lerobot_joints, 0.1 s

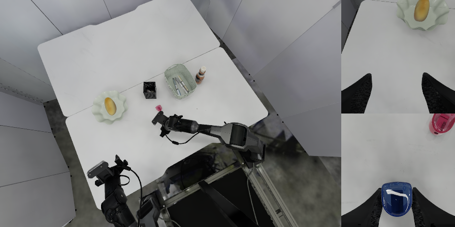R joints 49 130 -102 -4 56 21, 332 58 68, 18 11 -98, 50 -87 -1, 35. L joints 14 56 -39 -5 35 6, 266 366 221, 64 12 -76, 19 -98 0, 63. Camera 204 111 924, 21 -12 -97, -43 -90 2
{"right_j1.pos": 48.9, "right_j2.pos": 129.6, "right_j3.pos": -101.6, "right_j4.pos": -4.3, "right_j5.pos": 55.9, "right_j6.pos": 21.2, "right_grip.pos": 36, "left_j1.pos": 13.7, "left_j2.pos": 55.7, "left_j3.pos": -38.8, "left_j4.pos": -4.5, "left_j5.pos": 35.0, "left_j6.pos": 6.2, "left_grip.pos": 65}

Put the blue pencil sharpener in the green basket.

{"right_j1.pos": 45.5, "right_j2.pos": 126.8, "right_j3.pos": -102.4, "right_j4.pos": -4.4, "right_j5.pos": 57.4, "right_j6.pos": 14.5, "right_grip.pos": 0, "left_j1.pos": 13.7, "left_j2.pos": 55.7, "left_j3.pos": -38.8, "left_j4.pos": -4.5, "left_j5.pos": 35.0, "left_j6.pos": 6.2, "left_grip.pos": 64}
